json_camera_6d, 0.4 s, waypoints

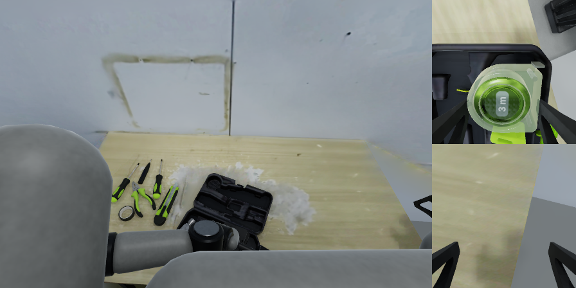R 605 161 594, -8 16 98, 98 -14 10, 89. L 46 313 585, 17 73 66, -42 66 -62, 66. Base. Camera 699, -2 -69 -72
{"right": {"position": [0.605, 0.161, 0.594], "rotation": [-0.156, -0.977, 0.144, 0.985, -0.142, 0.102], "gripper": 0.089}, "left": {"position": [0.046, 0.313, 0.585], "rotation": [0.893, 0.172, -0.416, -0.417, 0.660, -0.624], "gripper": 0.066}, "base": [0.000, 0.000, 0.000]}

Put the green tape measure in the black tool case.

{"right": {"position": [0.605, 0.160, 0.594], "rotation": [-0.161, -0.977, 0.139, 0.984, -0.149, 0.097], "gripper": 0.089}, "left": {"position": [0.046, 0.320, 0.593], "rotation": [0.896, 0.168, -0.411, -0.412, 0.658, -0.630], "gripper": 0.026}, "base": [0.000, 0.001, 0.000]}
